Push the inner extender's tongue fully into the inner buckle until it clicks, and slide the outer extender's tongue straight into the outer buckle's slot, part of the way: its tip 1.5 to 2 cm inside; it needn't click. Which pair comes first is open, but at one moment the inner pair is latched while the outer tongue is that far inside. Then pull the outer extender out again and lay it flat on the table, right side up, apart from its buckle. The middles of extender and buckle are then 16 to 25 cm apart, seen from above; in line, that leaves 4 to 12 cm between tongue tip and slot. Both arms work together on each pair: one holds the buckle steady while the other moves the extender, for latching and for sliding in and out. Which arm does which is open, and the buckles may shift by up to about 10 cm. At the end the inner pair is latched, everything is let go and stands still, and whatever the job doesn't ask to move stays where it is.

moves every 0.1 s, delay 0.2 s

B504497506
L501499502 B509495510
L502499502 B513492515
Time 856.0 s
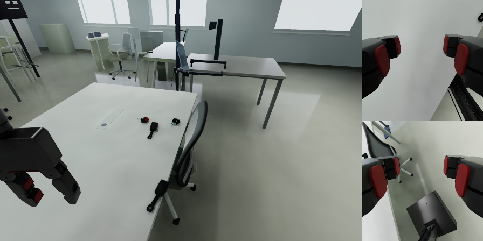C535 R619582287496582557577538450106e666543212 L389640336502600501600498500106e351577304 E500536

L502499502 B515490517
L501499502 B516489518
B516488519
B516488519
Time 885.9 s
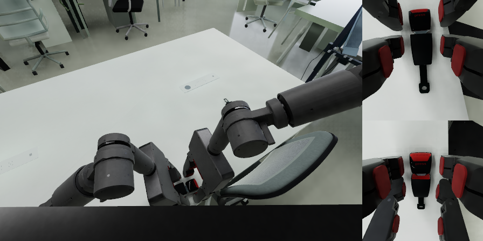C552 R509686312484599495537501407099e586542314 L496685308530595508526500403102e417625275 E500552

Re504504501
Re503505501
hold
hold
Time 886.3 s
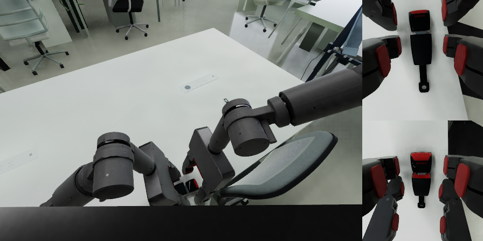C552 R509685313484599495537501407106e587541314 L496685308530595508526500403106e418625275 E500552

hold
R502494501 L499497500
R503488502 L498494499500500501500
R512480510 L496488501499500502500
R521475517500501500500 L495483504
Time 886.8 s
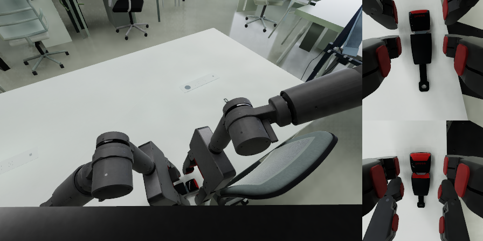C552 R510683313484599495537501407106e589541314 L495684308529595508526500403106e418624276 E500552

R533480528501508500500 L497481514e498487522
R541486536501514499500 L497482522501499499500e492486526
R543489539500519499500 L501486531503496497500
R542491538500523499500 L503491536504494496500
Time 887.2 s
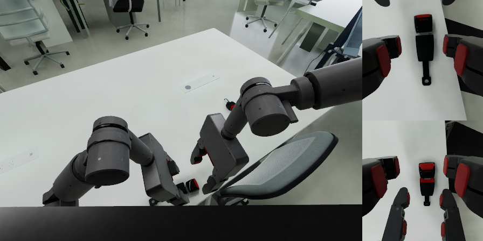C552 R520675322483599497530502405106e599535313 L494676312529595507526500403106e420620281 E500552

R542492538500524499500 L505493538505494496500
R542493538501523500500 L505494538505493496500e484494515
R542493537501523500500 L505494538505493496500e482494515
R542493538500523500500 L504494539505493496500
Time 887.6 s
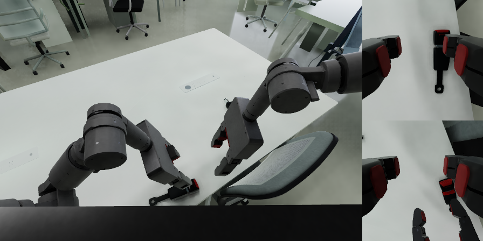C552 R538671338485599502497502400106e611531311 L496672326534593516535503406106e417617286 E500552

R542494538501524501500 L505495538505493495500
R543494537501524501500 L505496538505493494500
R543494537501523501500 L505496538505494495500
R542495537501523502500 L505496538504494495500e489497506
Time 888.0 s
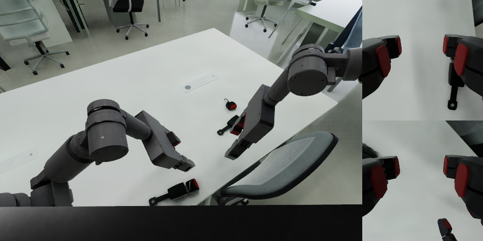C552 R556668355486599508462503408106e621530308 L498669343538589526544508411106e411616290 E500552

R542496538501523502500 L507497538504493494500e488498506
R542496538501523502500 L507498538504493494500
R541499537501523503500 L507500535504495495500
R541501538501523504500 L507501532504495496500
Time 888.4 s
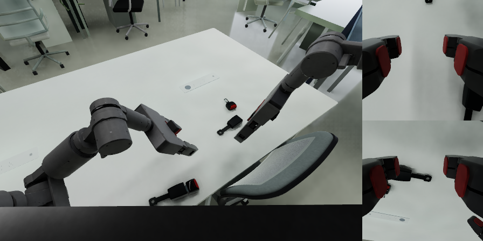C552 R574665372488598515432503426106e627531306 L501668359542584536554509416106e408616291 E500552

R539506537501519503500 L507504528502496497500
R536509536501514502500e495516508 L507505525501498498500
R527514528500508501500 L507507519e498493509
R518518522500503501500 L508507515e497492509
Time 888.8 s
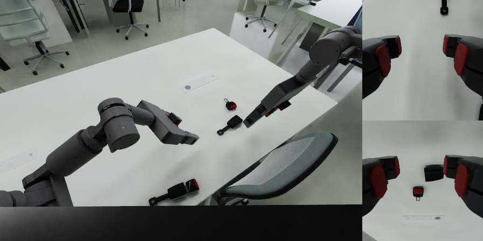C552 R592667389489597521413501451106e629536306 L503670373543580542560509421106e407616291 E500552

R508518512 L505506509
R502515506 L503505505
R500508502 L502503502
R500502500
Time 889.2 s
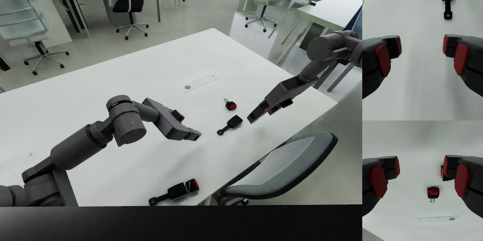C552 R599673397489597521410500456106e626543309 L506672378544579542560509421106e407613294 E500552

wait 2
B504504500
B508507500
B511510500
B514512500
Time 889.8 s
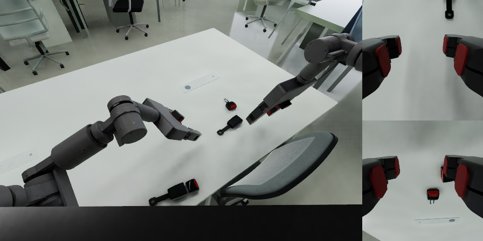C552 R599675397489597521410500456106e625545310 L505673378543579543560509421106e407613294 E500552

B515513500
B515513500
B515513500
B515513500
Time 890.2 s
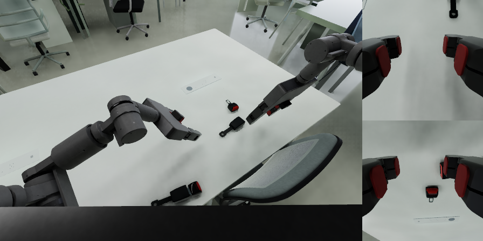C552 R599675397489597521410499456106e625545310 L505673378543579543560509421106e407613294 E500552

B515513500
B516512500
B516512500
B516512500
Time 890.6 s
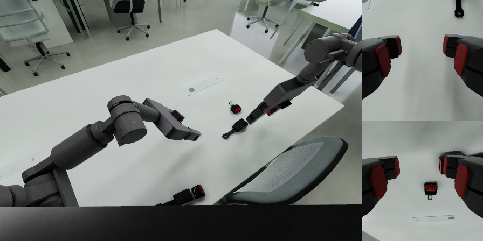C552 R599675397489597521410499456106e625545310 L505673378543579543560509421106e407613294 E500552

B516513500
B515513500
B515513500
B515513500
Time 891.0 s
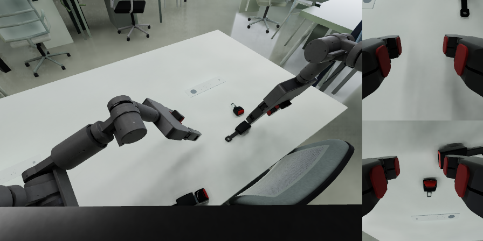C552 R599675397489597521410499456106e625545310 L506673378543579543560509421106e407613294 E500552

B515512500
B516512500
B516512500
B516513500
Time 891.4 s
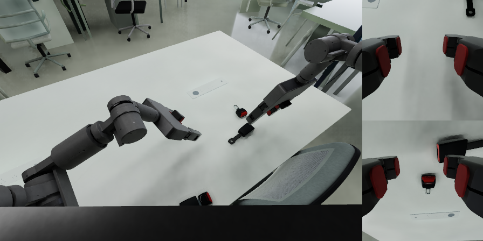C552 R599675397489597521410499456106e625545310 L506673378543579543560509421106e407613294 E500552

B515513500
B515513500
B515513500
B515513500
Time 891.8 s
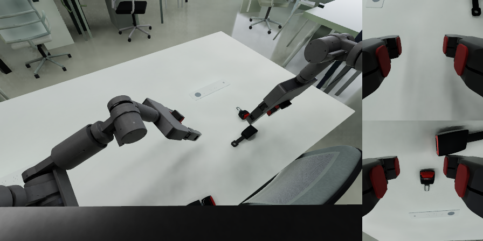C552 R599675397489597521410499456106e625545310 L506673378543579543560509421106e407613294 E500552

B516512500
B516512500
B516512500
B515513500
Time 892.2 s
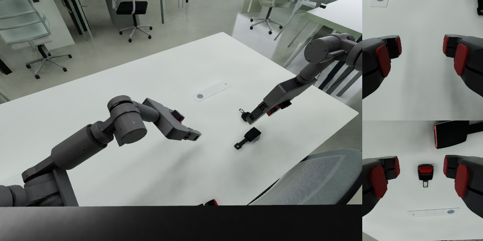C552 R599675397489597521410499456106e625545310 L506673378543579543560509421106e407613294 E500552

B515513500
B515513500
B515513500
B516512500
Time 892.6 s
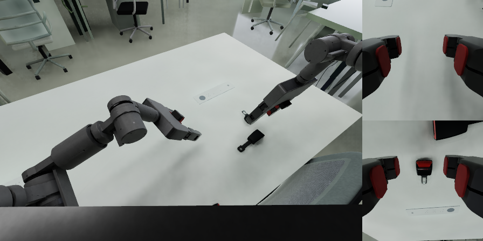C552 R599675397489597521410499456106e625545310 L506673378543579543560509421106e407613294 E500552

B512509500
B508506500
B505503500
hold
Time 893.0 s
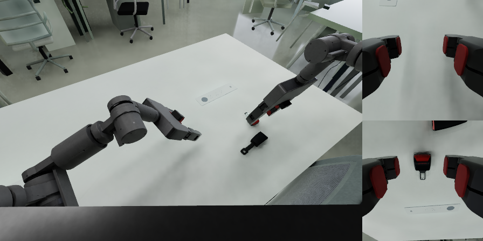C552 R599675397489597521410499456106e625545310 L506673378543579543560509421106e407613294 E500552

hold
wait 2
R499506501
R499511502
R498516503500500499494
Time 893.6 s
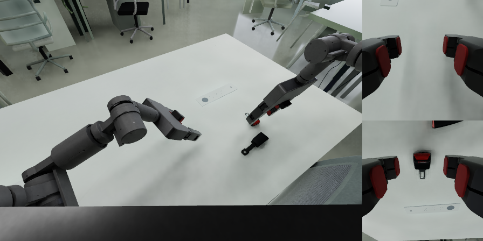C552 R599675397489597521410500456106e625546310 L506673378543579543560509421106e407613294 E500552

R497520505500499499494
R497519504500499500489
R498517503500500500493
R498513503500500500506
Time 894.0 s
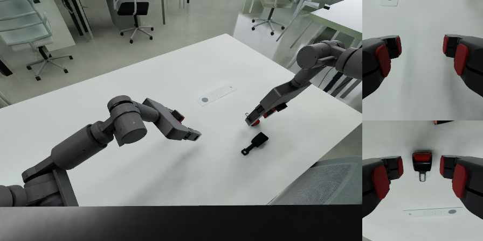C552 R598682399490597521411500455081e622550312 L506673378543579543560509421106e407613294 E500552

R498511502
R499507501
R499505500500500500505
R499502501500500500489
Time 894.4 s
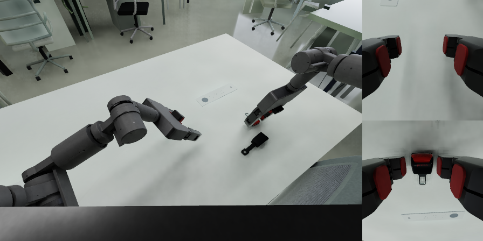C552 R597687400490597521411500455079e619554313 L506673378543579543560509421106e407613294 E500552

R500500501500500500489
R500500500500500500489
R500500500500500500494
R500500500500500500489
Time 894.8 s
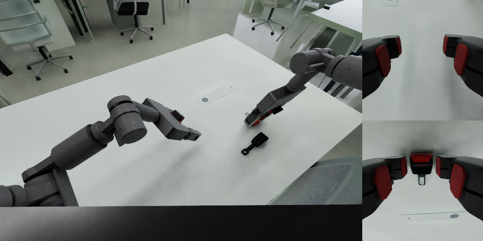C552 R597687401490597521411500455067e618555313 L506673378543579543560509421106e407613294 E500552

R500501500500500500489
R500501500500500500489
R500500500500500500489
R500500500500500500489
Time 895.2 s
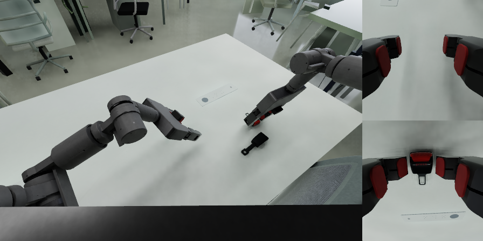C552 R597688400490597521411500455047e618555313 L506673378543579543560509421106e407613294 E500552

R500500500500500500489
R500500500500500500490
R500500500500500500494
R500500500500500500494
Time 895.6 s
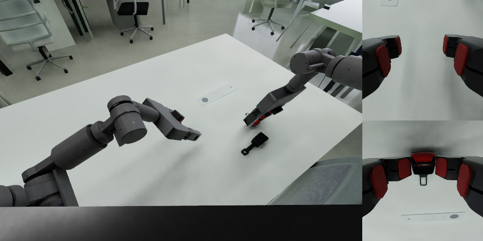C552 R597688400490597521411500455030e618555313 L506673378543579543560509421106e407613294 E500552

R500500500500500500494
R500500500500500500504
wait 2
R500498500500500500490
R500495500
R502490500
R505486500
R507486500
R510487500
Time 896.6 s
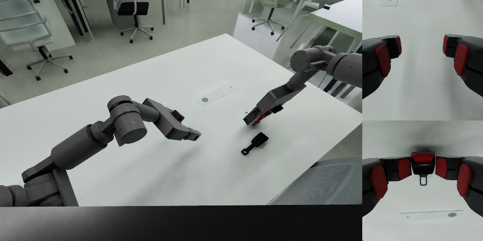C552 R596685400489597521411500454030e619553313 L506673378543579543560509421106e407613294 E500552

R508491500
R506495500
R503498500
hold
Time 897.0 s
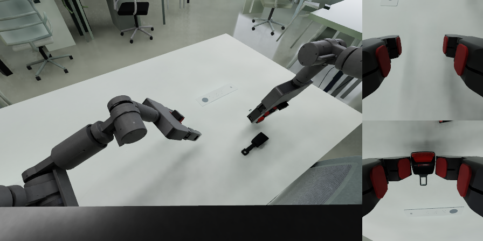C552 R600680400490597521411500454030e621551312 L506673378543579543560509421106e407613294 E500552

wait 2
B498497500
B494493500
B491490500
B488487500
B487486500
B487485500
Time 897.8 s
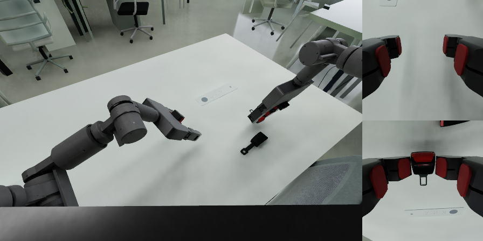C552 R600680400490597521411500454030e621550312 L506673378543579543560509421106e407613294 E500552

B487485500
B487485500
B487485500
B487485500
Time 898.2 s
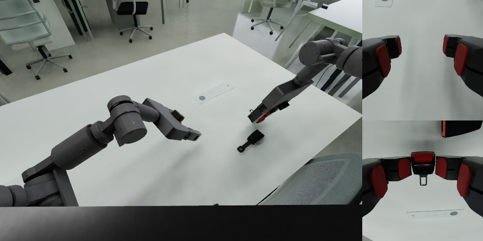C552 R600680400490597521411500454030e621550312 L506673378543579543560509421106e407613294 E500552

B487485500
B487485500
B487485500
B487485500
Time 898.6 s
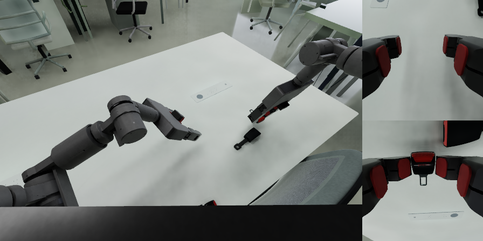C552 R601680400490597521411500454030e621550312 L506673378543579543560509421106e407613294 E500552

B487485500
B487485500
B490484499
B493483499
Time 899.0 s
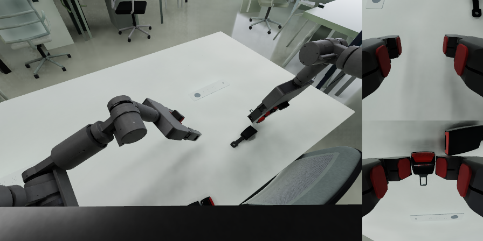C552 R601680400490597521411500454030e621550312 L506673378543579543560509421106e407613294 E500552

B496482499
B498481499
B499480498
B500480498
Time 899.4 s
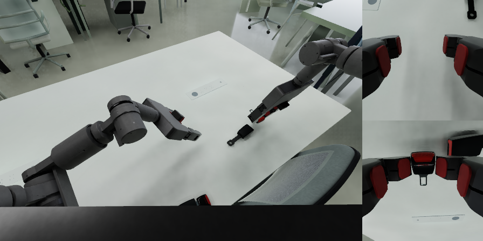C552 R601680400490597521411500454030e621550312 L506673378543579543560509421106e407613294 E500552

B500480498
B500480498
B500480498
B499480498
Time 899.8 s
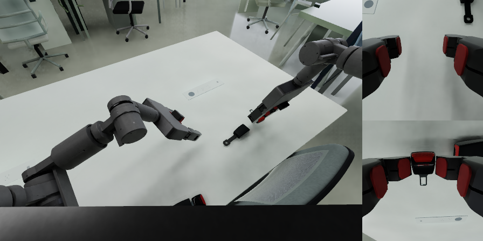C552 R601680400490597521411500454030e621550312 L506673378543579543560509421106e407613294 E500552

B499480498
B499480498
B500480498
B500480498
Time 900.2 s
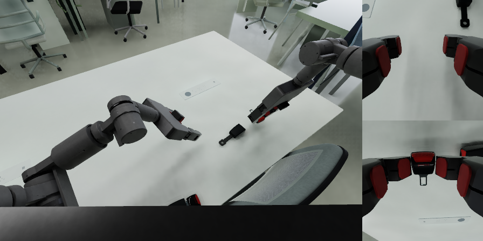C552 R601680400490597521411500454030e621550312 L506673378543579543560509421106e407613294 E500552

B500480498
B499480498
B499480498
B499481498
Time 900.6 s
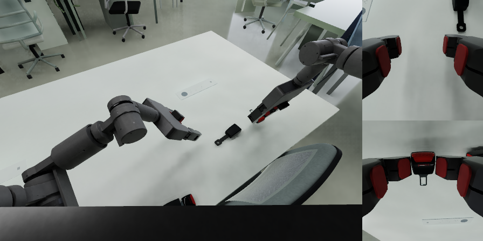C552 R601680400490597521411500454030e621550312 L506673378543579543560509421106e407613294 E500552

B500481498
B500481498
B500480498
B500480498
